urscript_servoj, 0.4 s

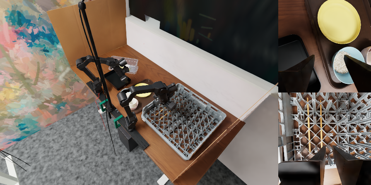R joints -21 79 68 -62 0 -21, 273 -353 179, 28 -10 -95, -2 -99 10, 13. L joints -20 70 45 -40 13 -4, 246 119 123, 32 -35 -88, -36 -90 23, 56. Camera -325 -743 1100, 43 51 -75, 76 -65 0
servoj([-0.3633, 1.3787, 1.1853, -1.0748, 0.0009, -0.3579]) # right
rq_move(216) # right
servoj([-0.3522, 1.2143, 0.7824, -0.6978, 0.2238, -0.0700]) # left
rq_move(89) # left

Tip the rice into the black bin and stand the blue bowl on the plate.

rq_move(217) # right
servoj([-0.4113, 1.1978, 0.7152, -0.6381, 0.2758, 0.0604]) # left
rq_move(90) # left
